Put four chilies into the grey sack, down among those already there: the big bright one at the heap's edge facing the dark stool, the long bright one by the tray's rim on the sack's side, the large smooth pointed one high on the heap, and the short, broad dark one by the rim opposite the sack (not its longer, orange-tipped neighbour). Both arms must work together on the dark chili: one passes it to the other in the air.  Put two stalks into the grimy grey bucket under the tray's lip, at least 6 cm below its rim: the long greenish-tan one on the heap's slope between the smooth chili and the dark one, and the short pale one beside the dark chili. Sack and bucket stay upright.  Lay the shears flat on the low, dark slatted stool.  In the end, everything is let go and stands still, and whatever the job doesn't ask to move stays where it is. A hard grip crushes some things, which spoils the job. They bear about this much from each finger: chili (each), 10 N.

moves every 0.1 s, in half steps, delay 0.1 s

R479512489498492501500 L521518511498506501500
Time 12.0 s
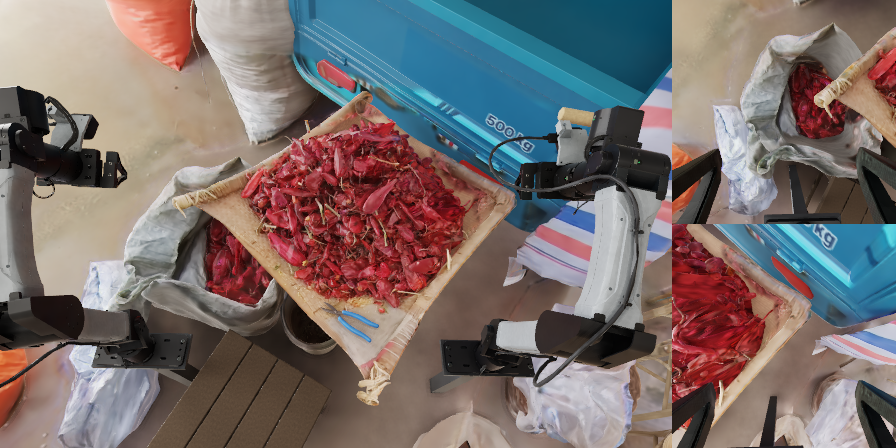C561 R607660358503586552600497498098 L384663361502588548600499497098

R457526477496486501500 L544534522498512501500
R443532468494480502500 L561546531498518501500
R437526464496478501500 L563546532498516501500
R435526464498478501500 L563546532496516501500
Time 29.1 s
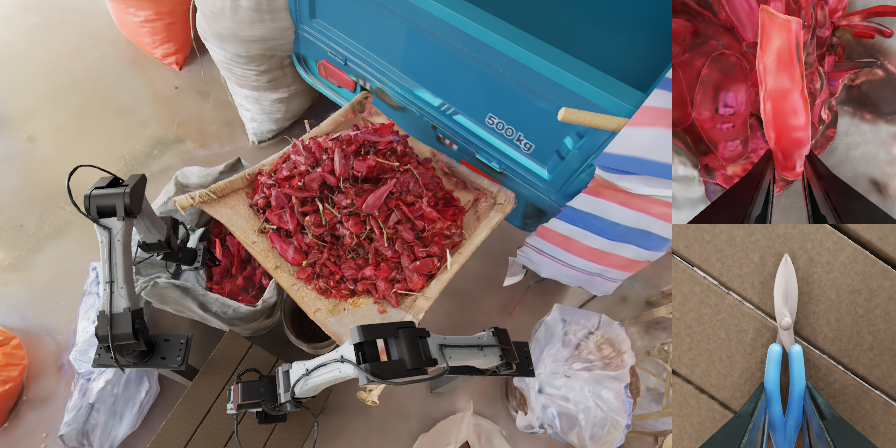C561 R462770265466594492490505599045 L413796372562577514578439489022

R517526489506494493519 L517540504497496493500
R522528490506494493500 L516536498497496491500
R522528490506494493500 L516532498497498491500
R522528492506494493500 L514530497497498493500
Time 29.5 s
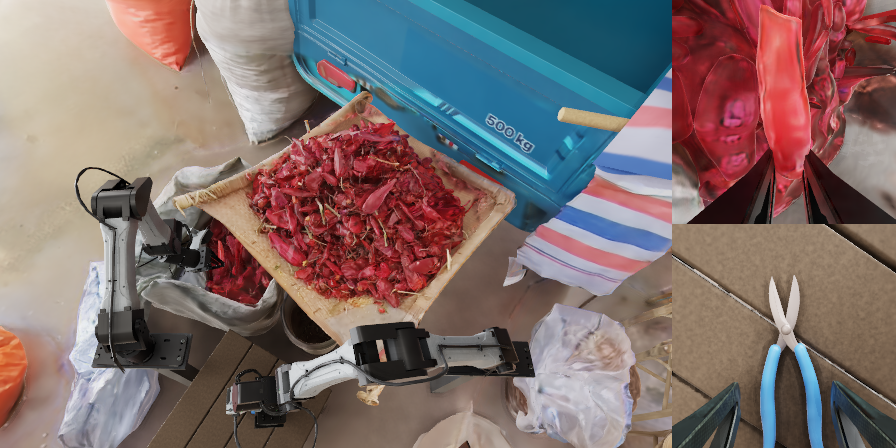C561 R461771264466594492489505599064 L413801373562577515578438491022

R518522497504496494500 L515528499497498493500
R514514503 L514528497497498493500
R511510502 L516530496497498493500
R510508503 L515524494497500493500
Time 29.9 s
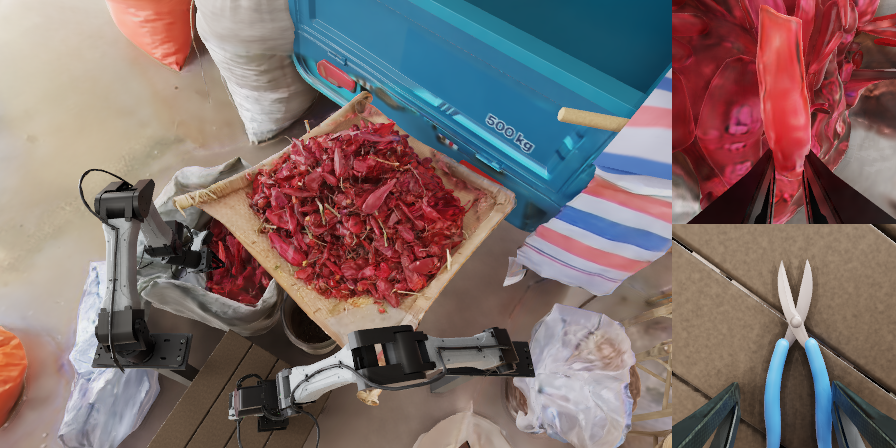C561 R462773263467594493488503599064 L413804374562576516578438491022

R510506503 L514518493497500493520
R509506501 L515512494497500493520
R507504502 L514512493497500493510
L514512493497500493500
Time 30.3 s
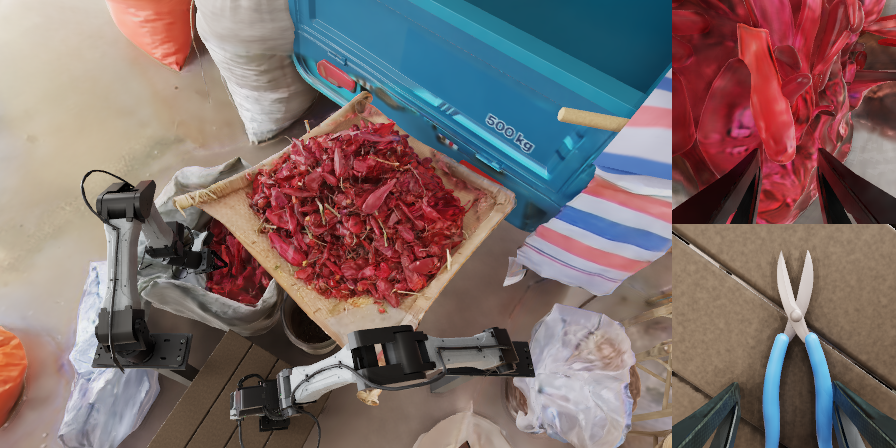C561 R463773264468594493487503599064 L413804374563576516578438492042

L514512493497500493500
L512510491
L507504497
hold
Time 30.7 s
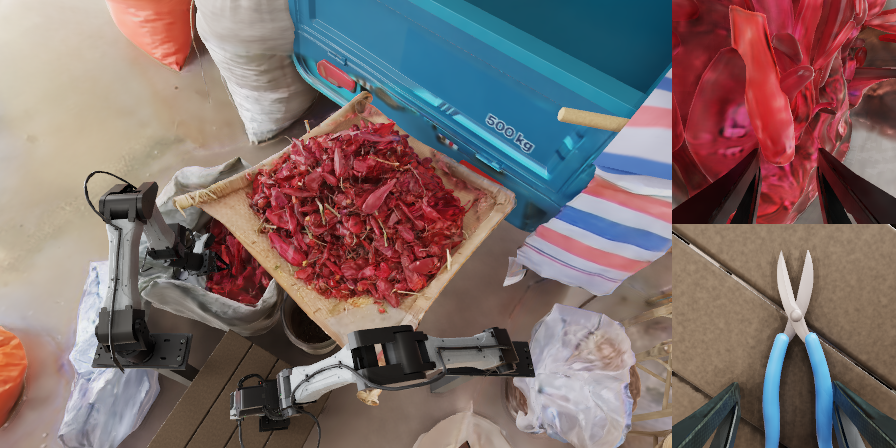C561 R463773264468594493487503599064 L415806373565575515576436493042

hold
hold
hold
hold
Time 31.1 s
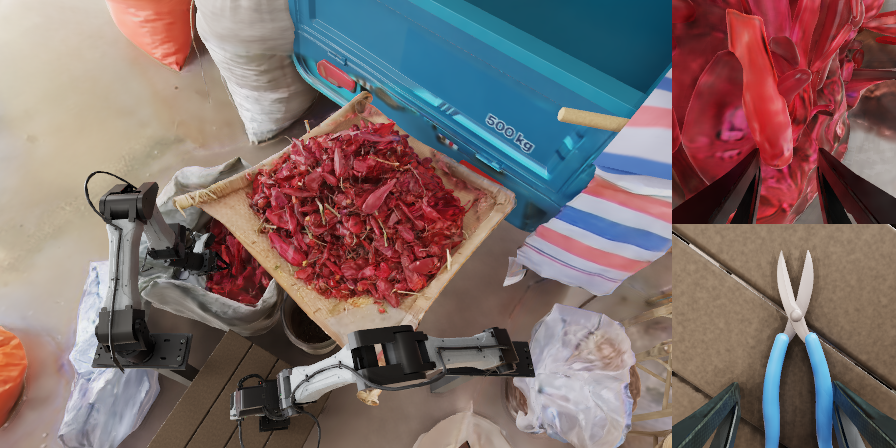C561 R463773264468594493487503599064 L415806373565574515576435493042

R513474506 L485478493501502502500
R522446509502500499500 L469454490501504504500
R532404524506498498500 L463410486504510511500
R526364535510496503500 L456372503513514517500
R507332542512494510500 L446354522523522521500
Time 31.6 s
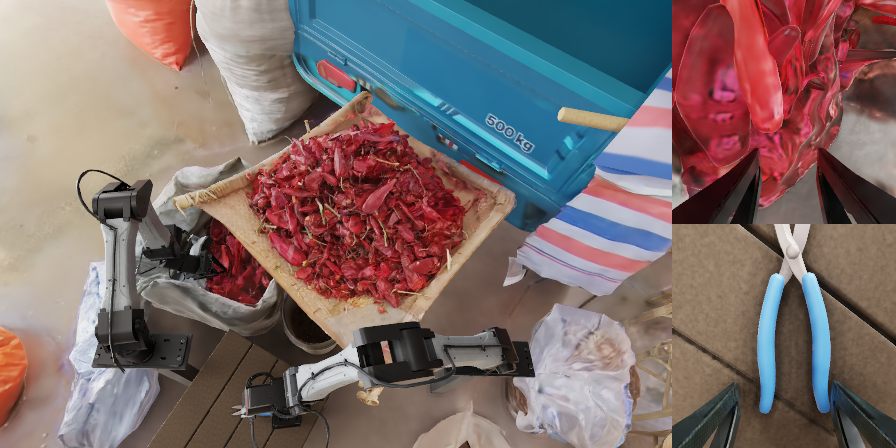C561 R475769266479598496486501599064 L413796368565576509576435494042

R481358529509496518500 L455400521522518519500
R487364539511496517500 L446408509522520519500
R514372555512498510500 L435406492516524520500
R531358565515498507500 L418382498520528520500
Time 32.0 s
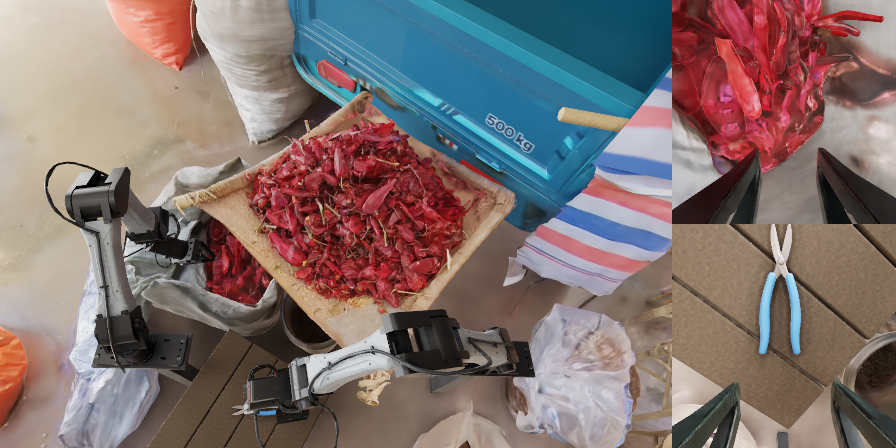C561 R480752270479598501482495598064 L407779368561579507578440485042

R523342568516496513500 L403372521533532520500
R526340569516496515500 L401374526535534519500
R537356570516496513500 L405374527537538520500
R546370572517496511500 L411370525537540520500
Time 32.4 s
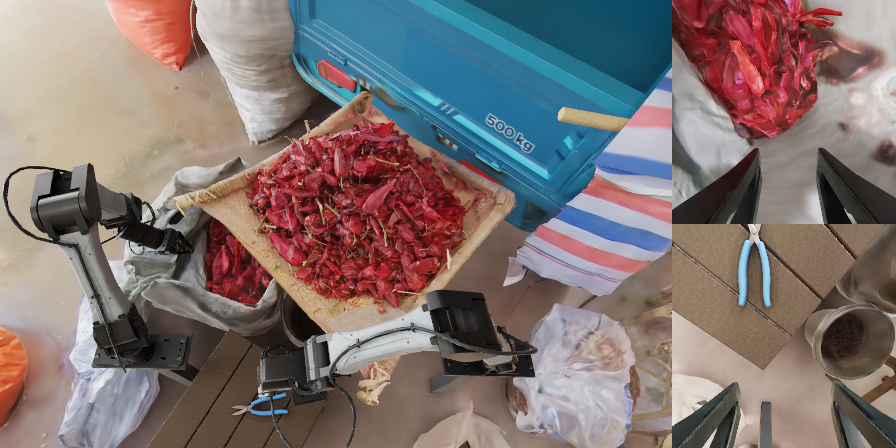C561 R489731280480598508480488597064 L395760369559580505578445471042

R546394566514496510500 L431378521537540520500
R539412558512498510500 L448388520535538519500
R537424553512498508500 L461396510530534519500
R524440540507498508500 L469424507523526517500
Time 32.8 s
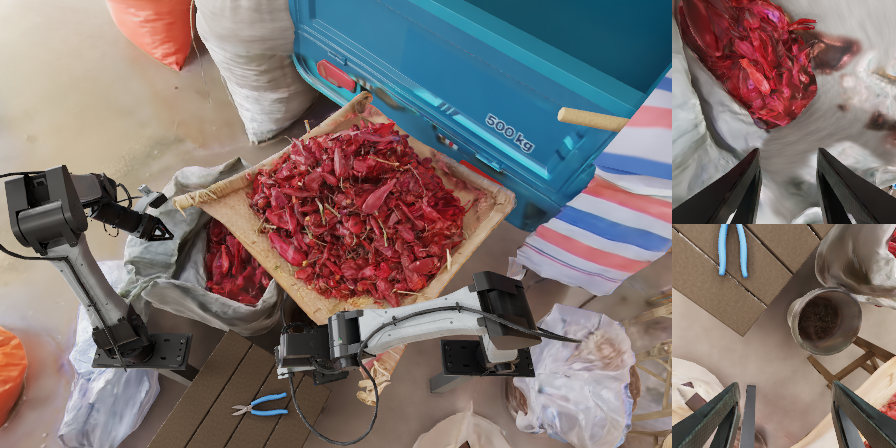C561 R498720288481597514478482596064 L388743371557582505574452452042

R524444540508500510500 L473422508523524517500
R533446543507500508500 L482414503521524516500
R543442548509500507500 L485400501523526517500
R525446540508500510500 L484416508523522517500
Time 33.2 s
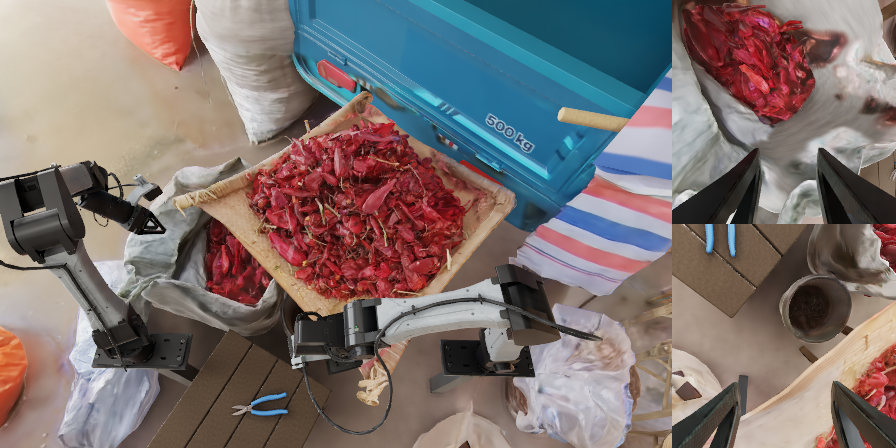C561 R506716293482597517476479595064 L387732371554584505570459442042

R525452540508500510495 L495418504523524517500
R535458542507500508495 L509418497520528518500
R546458549508502505500 L519404495522532519500
R528458536507500508500 L509422501521524516500
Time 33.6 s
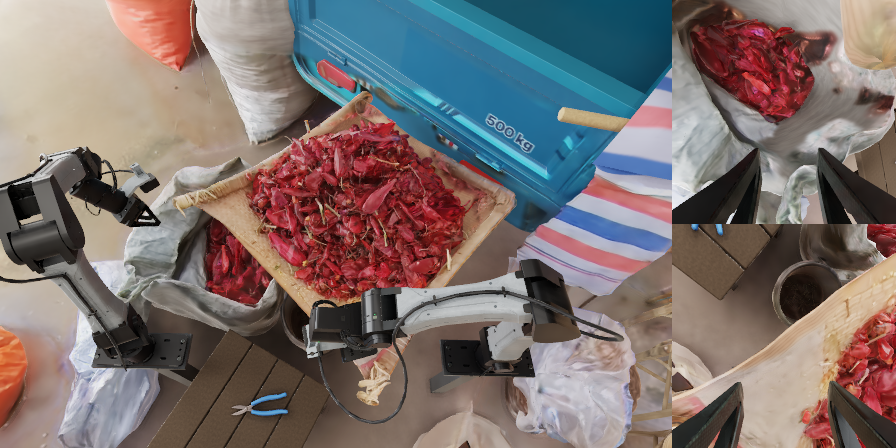C561 R513713298483597520476476594060 L389721371550586505564467431042

R528460536507500508495 L516428498522526518500
R539464541508500505495 L530432489520530518500
R542464544508502505500 L538428488520532518500
R545464547509500507500 L545428490524534519500
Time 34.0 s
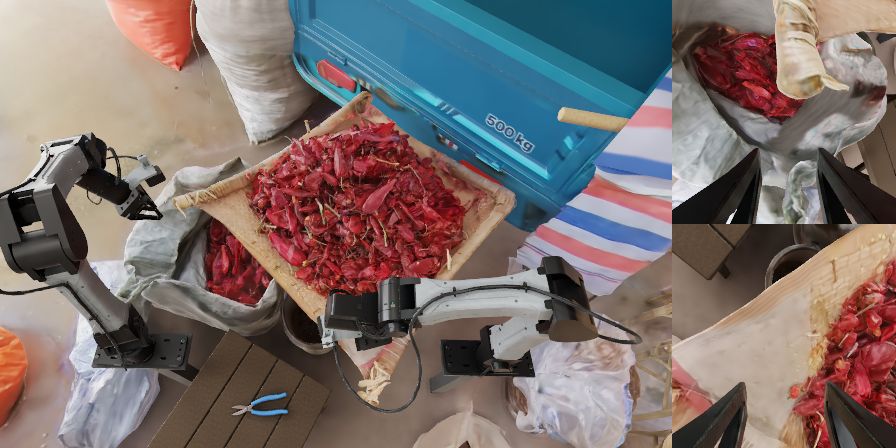C561 R520711303485596523475474593055 L395712371546588505556475421042

R548466548509500507500 L550434486524536519500
R541470542508500505500 L542448482517530517500
R541470540508500505495 L546456481517532517507
R543472542510500505495 L554464480520534518507
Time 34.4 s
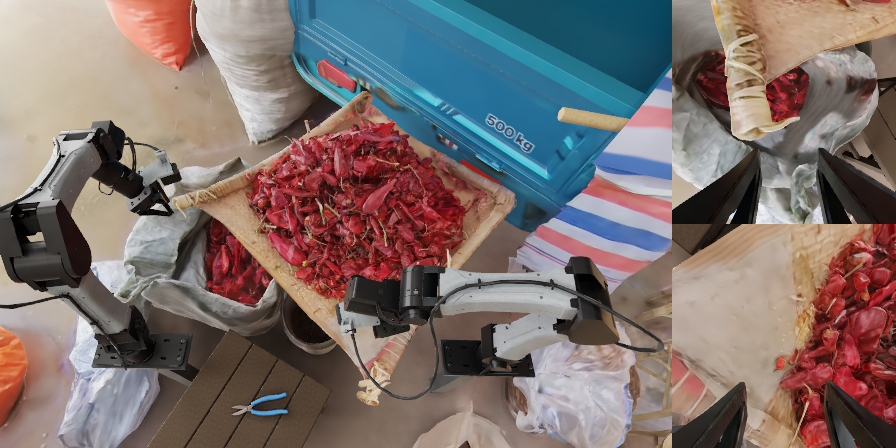C561 R528709309485596525475471593053 L405705369542591505543485411045

R539474537508500505500 L548468480517530517500
R537474537510500505500 L550476475516532515500
R540476538510500505500 L552486472514532516500
R536476534508500505500 L546490474514530516500
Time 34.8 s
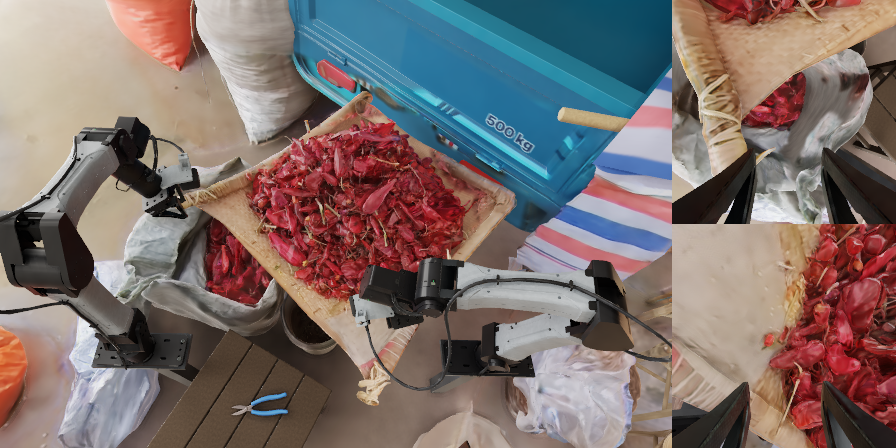C561 R535708314487595528475469592051 L417702366538593502526492404048

R536476534508500505500 L549494471514532516508
R536478534510500503500 L552500468514532516508
R533480530510500503500 L546502470512530515500
R531478531510498503500 L546504468512530515500
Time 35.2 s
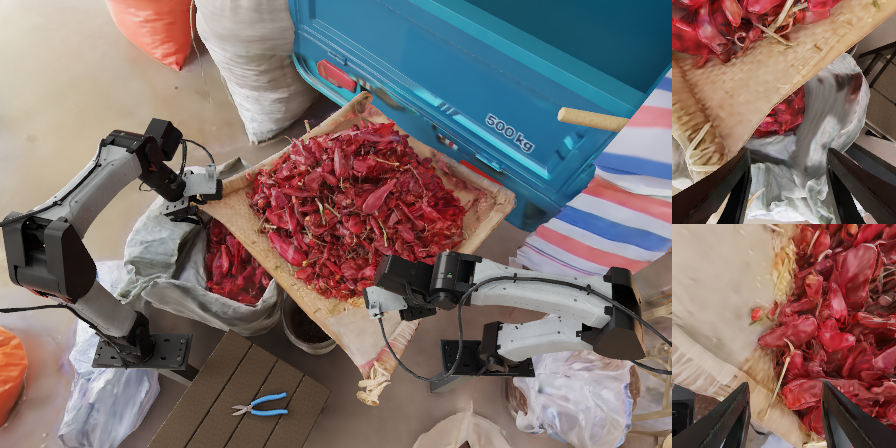C561 R542708318488594531475467591051 L429703363534594501507498400056

R533478532508500504500 L549506471514532514500
R529480527508500504500 L543506471511528513500
R529480526508500504500 L543508471511530513507
R531482525508498504500 L548512474512532515507
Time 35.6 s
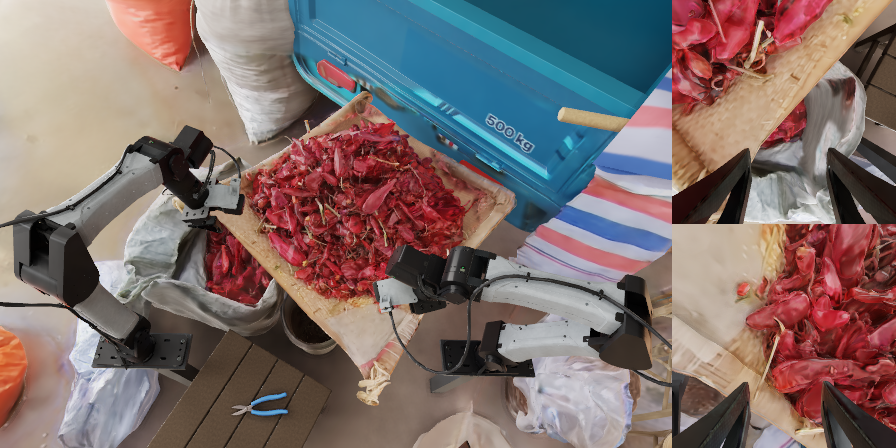C561 R547707321489594533475465590051 L439703359530595500491503400059

R526482524508500504500 L542514476512530515500
R524482523508500504500 L545518479512530515500
R524482523508500504500 L551518481514532514500
R522482519508500504500 L543514484514530514500
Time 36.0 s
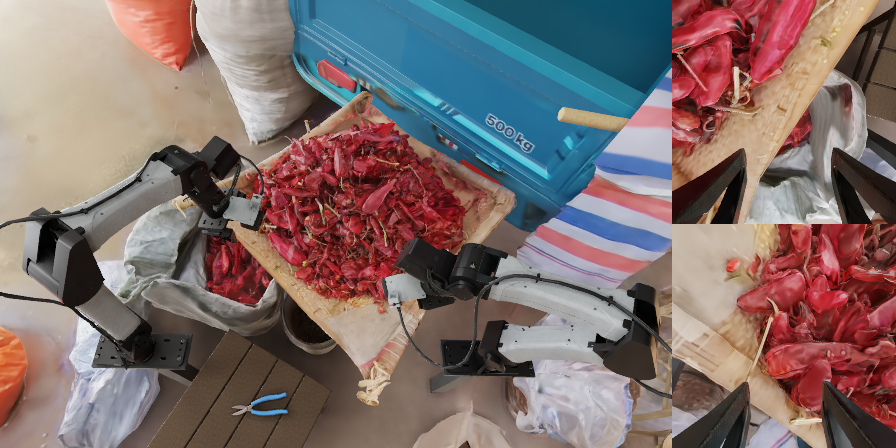C561 R552707324490593535475464590051 L450706353526597499473506404062

R520480520508500505500 L548512486514532514500
R520482520508500504500 L556508490517534511500
R518482519508500504500 L551504494516530509500
R514482516508500504500 L548506493516530509500
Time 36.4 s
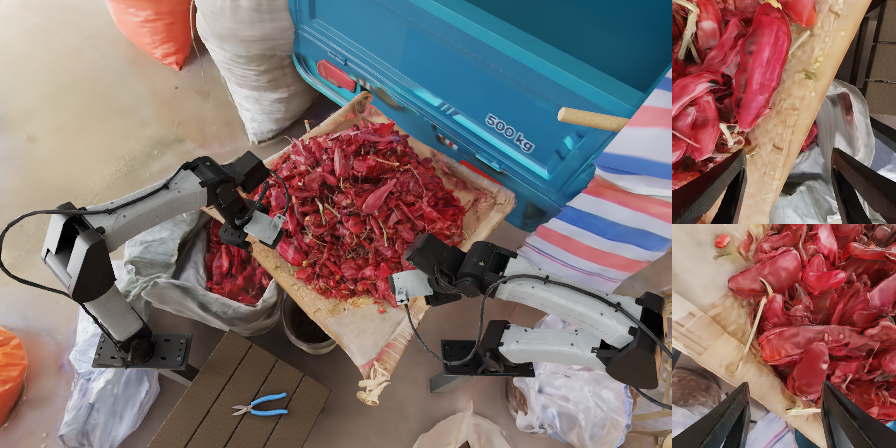C561 R555707326490593536474462589051 L461710349521598498456508411062

R512482515508500505500 L546504498518530508500
R512482515507502506500 L545504496518530508500
R507482514507502506500 L532500501515522507500
R505482513507502506500 L526498505515518505500
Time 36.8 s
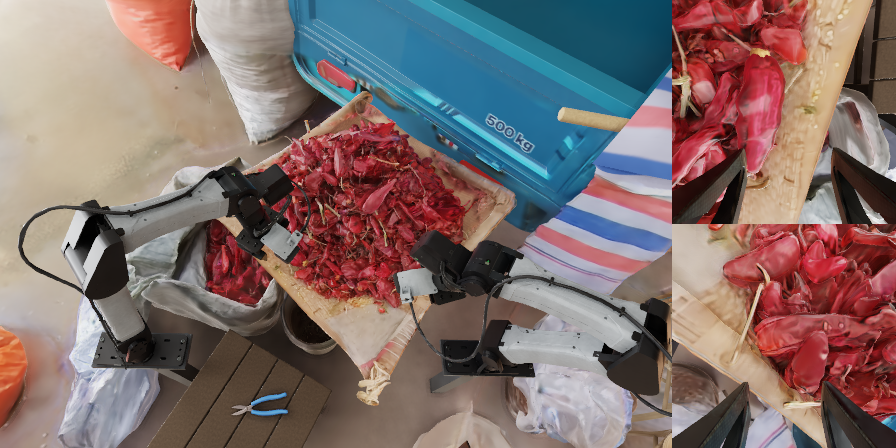C561 R557707327491592537474462589051 L469712345518598500443510418062

R504484511507500506500 L522496507512516504500
R502484512507502506500 L519498506512516504500
R500482513505502507500 L517498506512514504500
R500482513505502507500 L514496508512512504500
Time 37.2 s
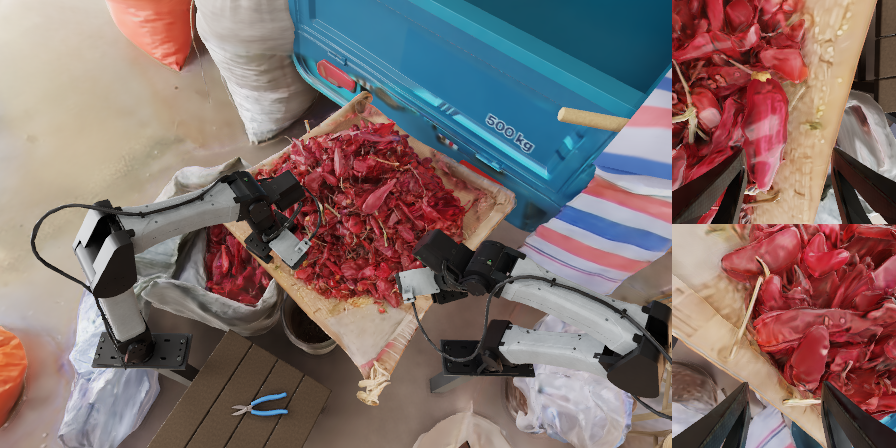C561 R558707327491592537473462588051 L473713344516599501437511423062

R500482511505502507500 L514494510510512505500
R497482510505502509500 L514494510510512503500
R497482510505502509500 L514496508510512503500
R499482509505502509500 L505496507510510503500
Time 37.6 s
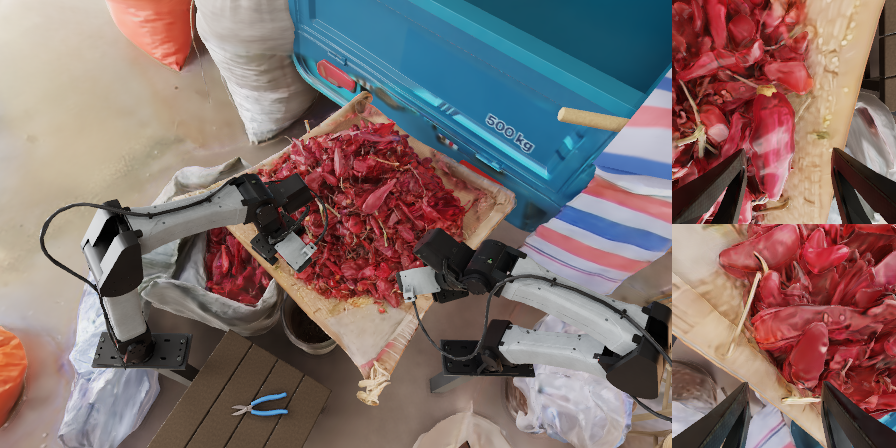C561 R559707328492592538473462588051 L476714344516599501434512426062

R497482510505502509500 L501494508510506503500
R496484506505502507500 L498492511510504503500
R495490504 L498492511507504502500
R495490504 L498492511507502502500
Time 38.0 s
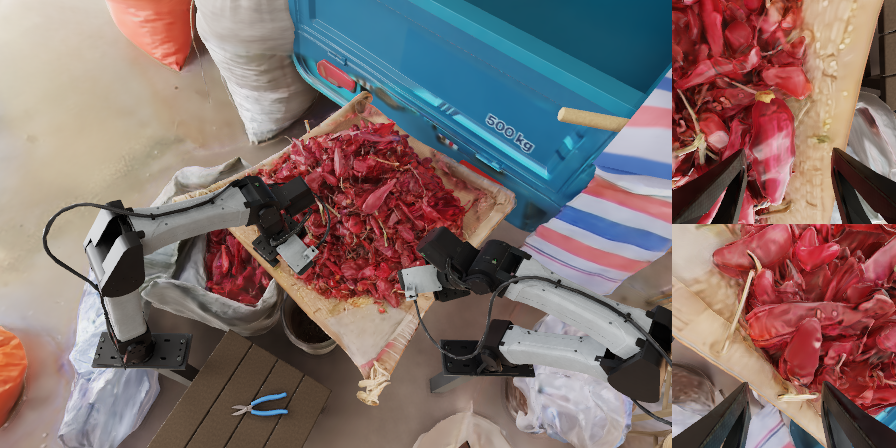C561 R559706329490591539475460588051 L476714343515599502432512427062

R495492504 L498492511507502502500
R497492503 L498492511507502502500
R497492503 L498494507
R497492503 L497496503
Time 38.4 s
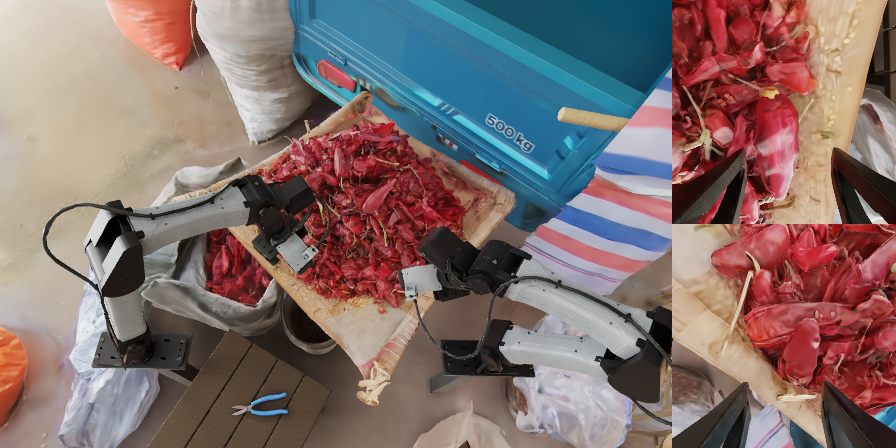C561 R559705329490591540475459588051 L476713345515599505432514428062

R496494501
R496496501
hold
hold
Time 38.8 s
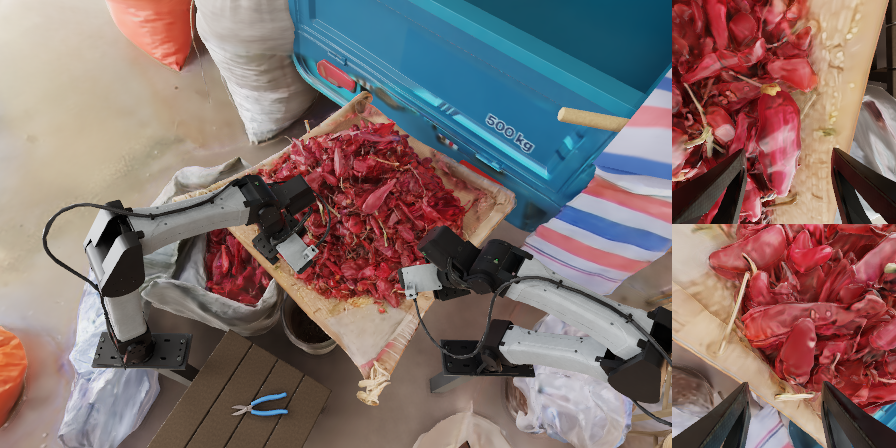C561 R559705329489591540475458587051 L476713345514599505431514429062

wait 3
L491502510506500493500
L484506519514500486500
R500512511500498500500 L470514524519500482500
R499524522500496500500 L459518526521498482500
R503540526497492497500 L457528533522498483500
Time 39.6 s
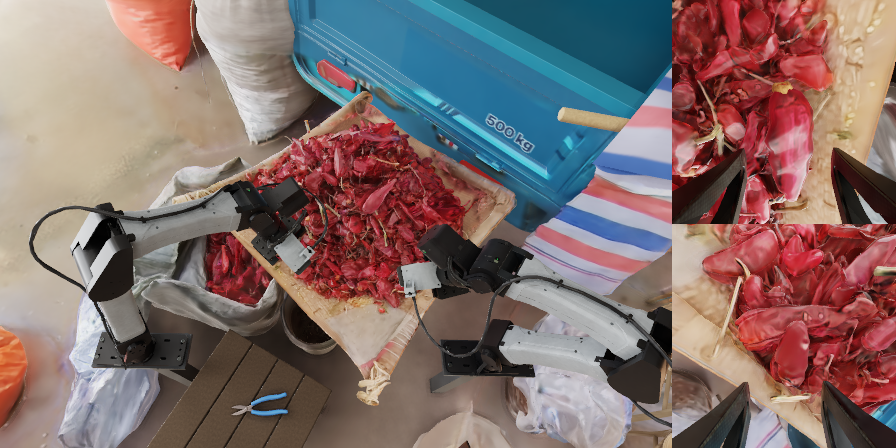C561 R557704332486589543478455587051 L476715349526595515433529431062

R510556520493488492500 L459538532520498486500
R511566511492488490500 L470544522512498493500
R508568505492490490500 L479542512
R510564498490492491500 L488534507
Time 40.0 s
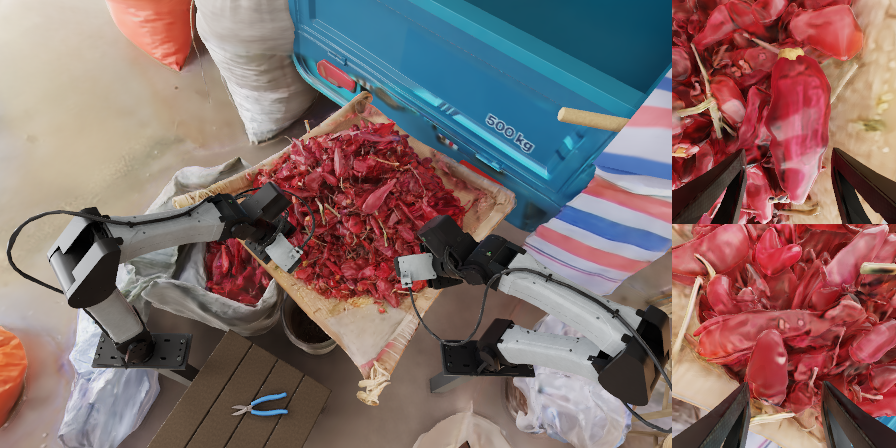C561 R556709338485589544477454585051 L474720353533591524436540434062

R511558496490494491500 L489532506
R514544491493494492500 L484534504498498505500
R514534491493496492500 L483532500496498506500
R515530490495498491500 L481532501496498506500
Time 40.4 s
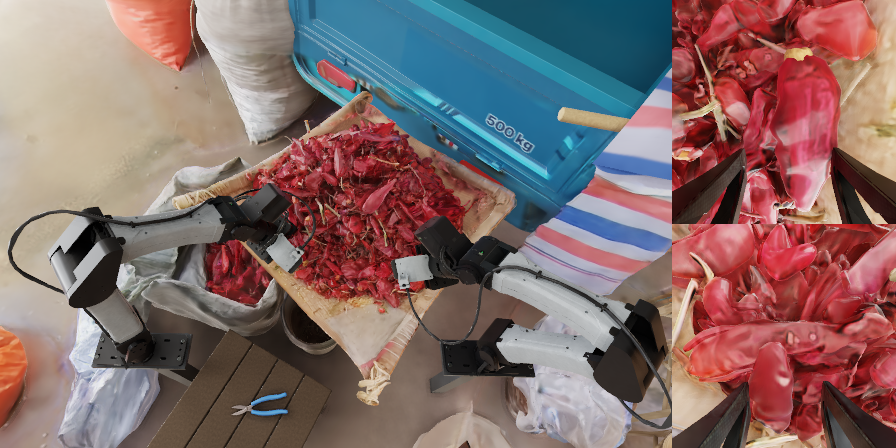C561 R556713338484590542475456586051 L475720354535590525437543435062

R514528491495498491500 L481530501496498506500
R515528490495498491495 L481530501496498506495
R515526490495498491495 L481530501496496506495
R512520493495500493495 L483526500496496506495
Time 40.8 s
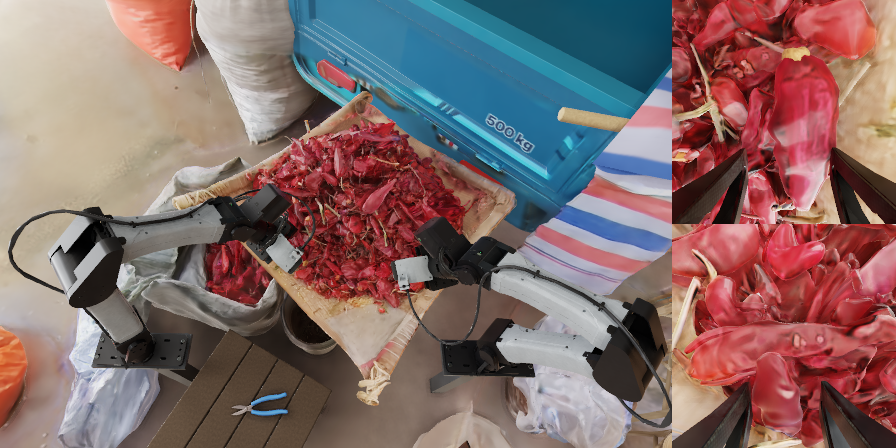C561 R556714338484590541473457586046 L474720354535590525437543436058

R512518493498500494495 L485524499496498506495
R513518495498500494495 L487522499496498506495
R511516496498502494495 L489520498496498506495
R512516498498502494495 L488520496496498506495
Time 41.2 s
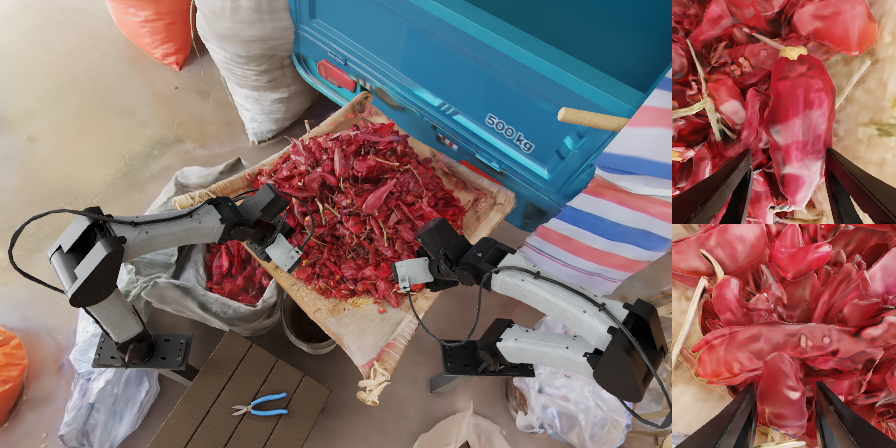C561 R556715337484590540473457586040 L474721354536590525437543435052

R513514500498502494495 L490520495496498506495
R511514500500502494495 L490520495496500506495
R511512502500502494495 L490518495496500506495
R510512503500502496495 L492518495496500506495
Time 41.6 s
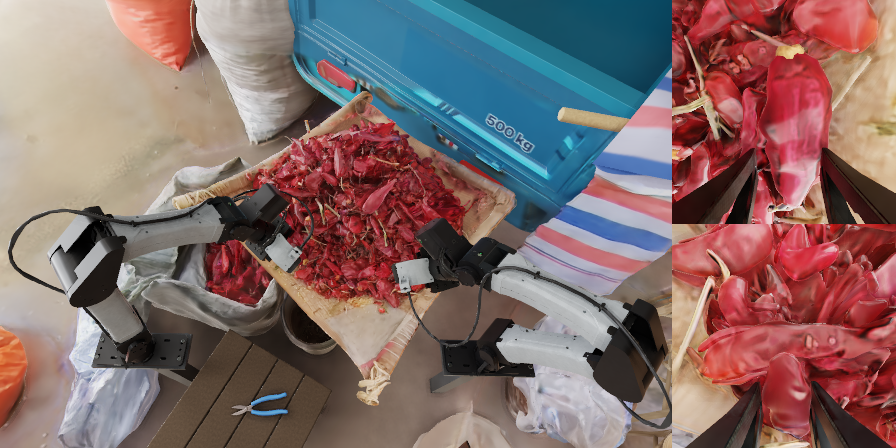C561 R556715336484591538472458587033 L474721354535590524437542435045

R510512503502502495495 L492518496498498505495
R510512505502504495495 L492516496498498505495
R510512505502504495495 L493512498498498505495
R510510505502504495508 L495510498498498505495
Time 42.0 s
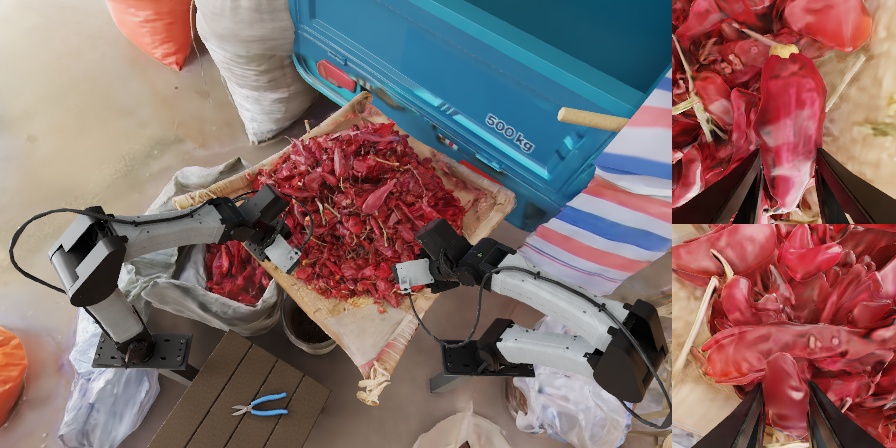C561 R556715336484591538472459587030 L473722354534591524436541435039

R510510505502504495500 L496510500499498503495
R510510505502504495500 L497508499499498503495
R510510505502504495500 L497508499499498503495
R508510505502504495500 L497508499499498503495
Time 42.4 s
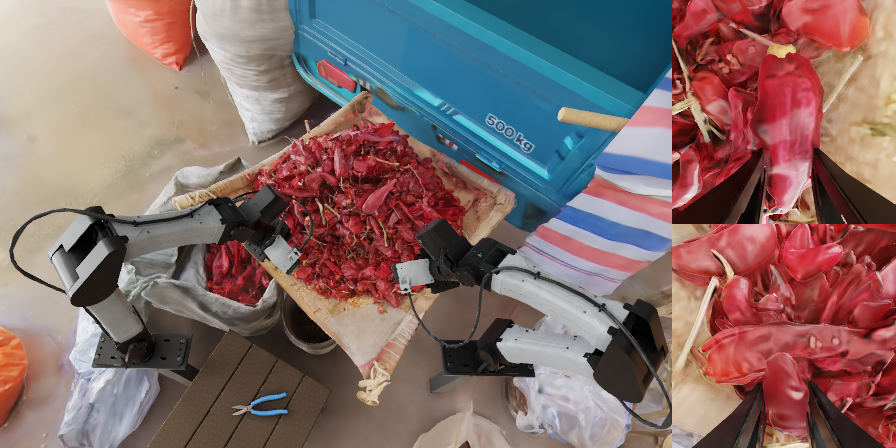C561 R556715336484591538472459587030 L473722354534591523436541435034

R510510505502504495500 L497508499499498503495
R510510505502504495500 L497508499499498503495
R510510505502504495500 L497508499499498503495
R510510505502504495500 L498508501499498503508
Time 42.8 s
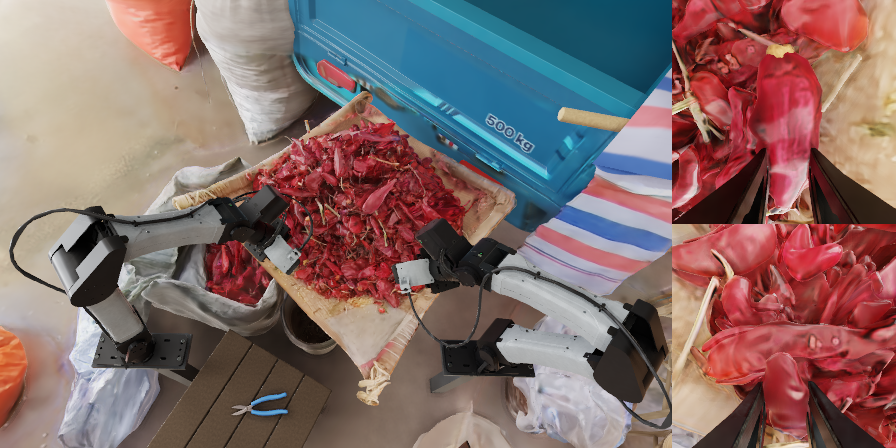C561 R556715336484591538472459587030 L473722354534591523436541435030

R510510505502504495500 L498508501
R510510505502504495500 L498508501
R510510505502502495500 L498508501
R508500505502504495500 L496496500
R510488505502504495500 L495486498
R509466507502504495500 L492464496
R509444507502504495500 L492440496
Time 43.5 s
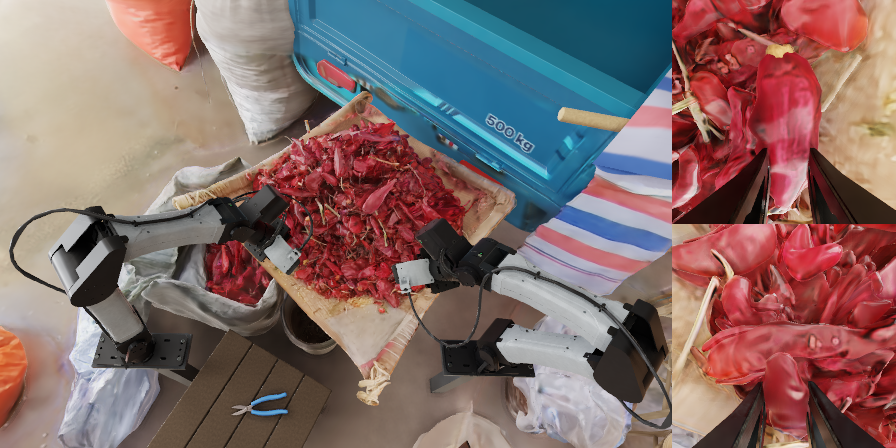C561 R557715335486592537471460587030 L473722353533592523436540434030

R500426513506502500500 L492422496
R497420514507502502500 L500404500506500493500
R498444511505502502500 L516406509512500487500
R497466510505502502500 L522418513513500484500
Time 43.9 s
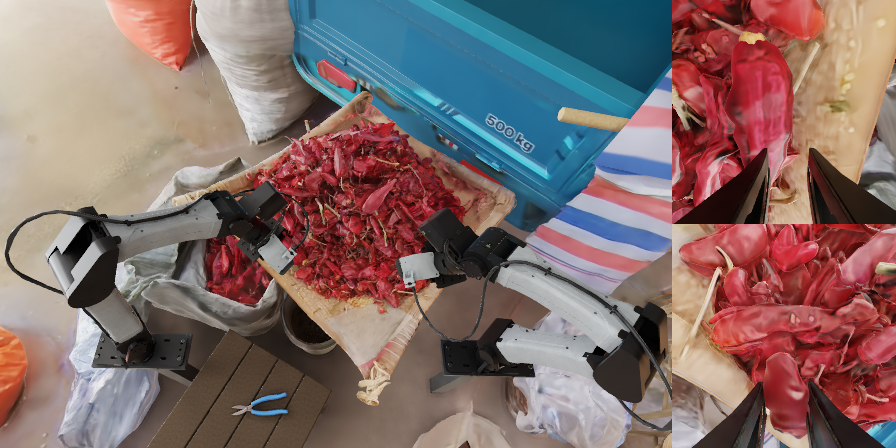C561 R557705336486591538472460587030 L468717351527594519434533432029

R500484506 L518440508510500488500
R500488504 L515448505508500488500
R500488504 L515448507508500488500
R500486504 L515448507508500488500
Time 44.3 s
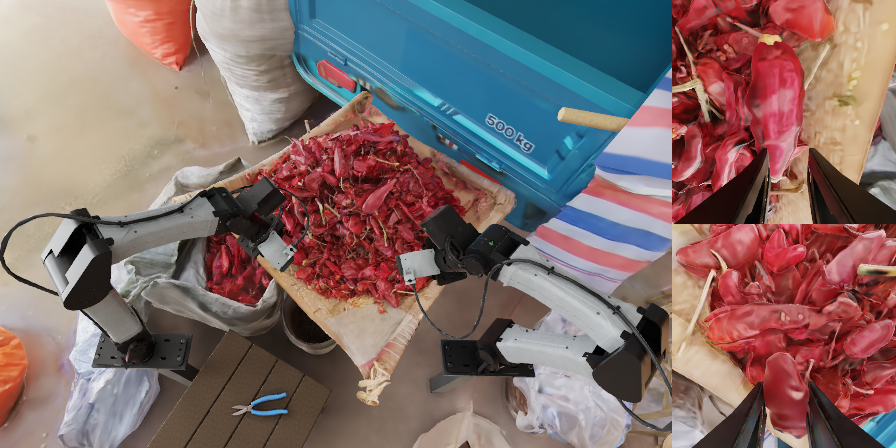C561 R557704337486591538472460587030 L469716352528594521435534432029

R500488504 L515454505507500489500
R501492504 L510470503504500494500
L506490498
hold
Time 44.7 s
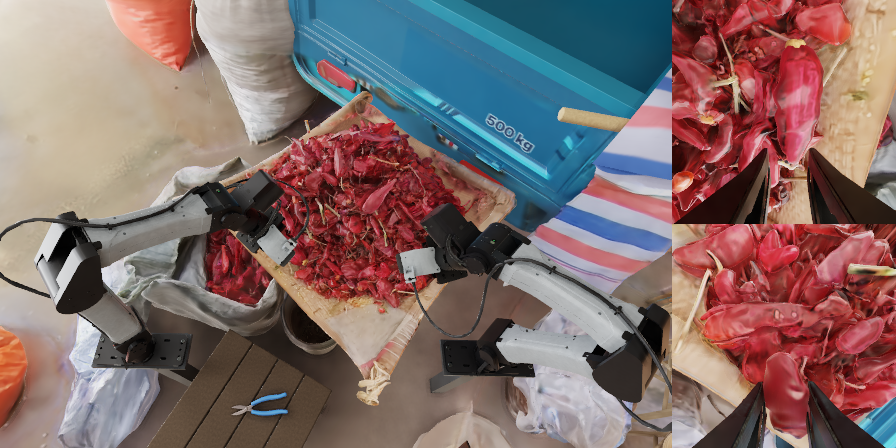C561 R557703337486591539472459587030 L470710353532592524436539434029

hold
hold
L513504489492504507529
L525504480484506514529
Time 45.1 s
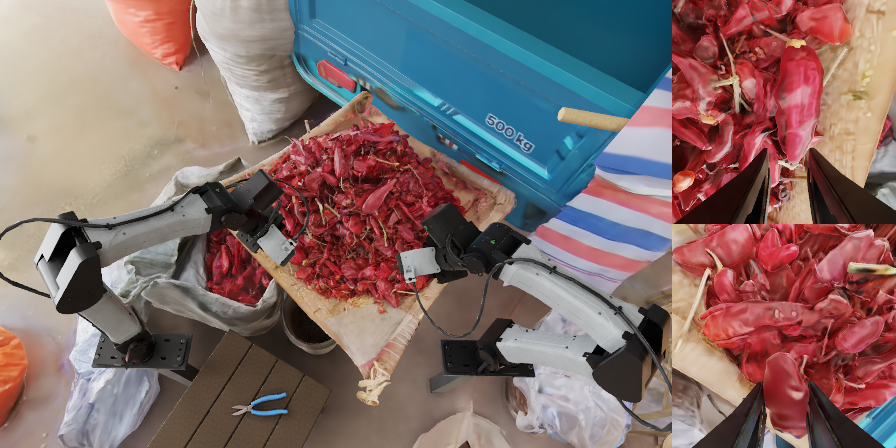C561 R557703337486591539473459587030 L470709352531592523436538433044

L542514476481510518514
L547532472475510520500
L548544469474510522500
L550548468474510521500
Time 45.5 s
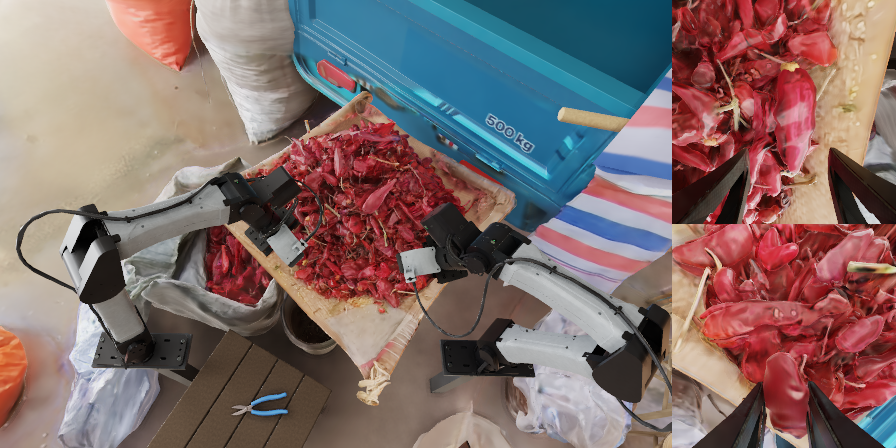C561 R557703337486591539473459587030 L476709349521597512429523434058

L542562476481508511500
L530574484487504505500
L517576489491502503500
L510584486489500506500
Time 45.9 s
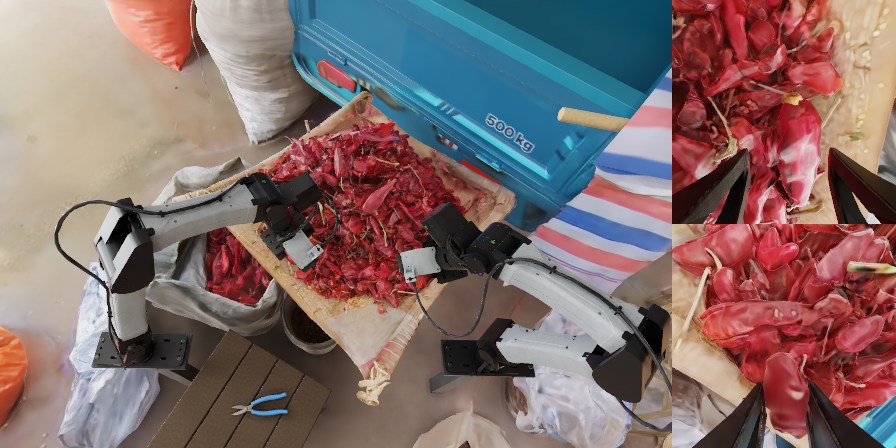C561 R557703337486591539473459587030 L482715349519598508426519435058

L499584481488500509500
L497578480488500509500
L494560479490502508500
L494550479489502506500
